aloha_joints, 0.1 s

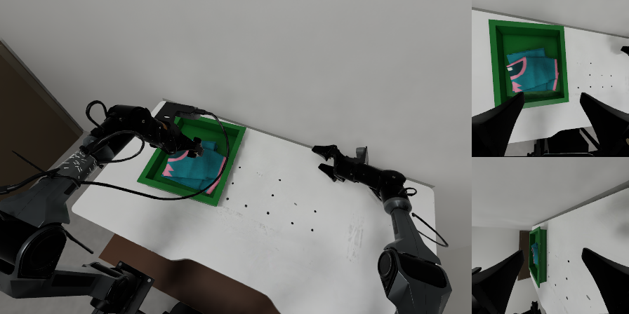R joints 4 147 -119 76 56 -28, 574 -105 129, 38 83 -41, 6 -47 -88, 100. L joints 3 88 -76 -11 58 3, 377 283 239, 38 -15 -91, 0 -99 17, 100. Camera 84 0 788, 49 21 -84, 38 -92 0
[0.053, 1.542, -1.323, -0.191, 1.005, 0.060, 1.00, 0.063, 2.561, -2.075, 1.322, 0.978, -0.483, 1.00]

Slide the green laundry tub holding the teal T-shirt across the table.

[0.056, 1.421, -1.228, 0.006, 0.964, -0.020, 1.00, 0.063, 2.561, -2.075, 1.322, 0.978, -0.483, 1.00]
